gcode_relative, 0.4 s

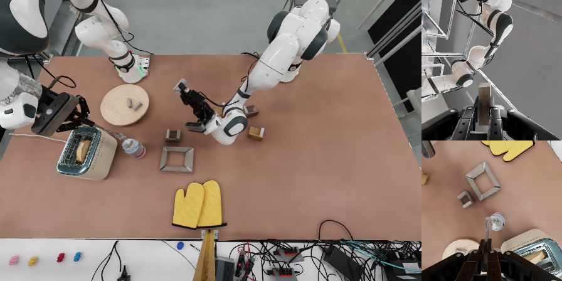R 566 -404 413, -7 15 -99, 84 -52 -14, 8. L 410 -94 406, -34 -58 74, 38 63 67, 18. Camera 828 28 931, -35 -1 -94, 0 100 -1

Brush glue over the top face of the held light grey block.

T1 G91 G1 X-30.8 Y24.0 Z21.3 A1.9 B-7.0 C-2.1 S0.0
T2 G91 G1 X0.0 Y0.0 Z0.0 A0.0 B0.0 C0.0 S0.4
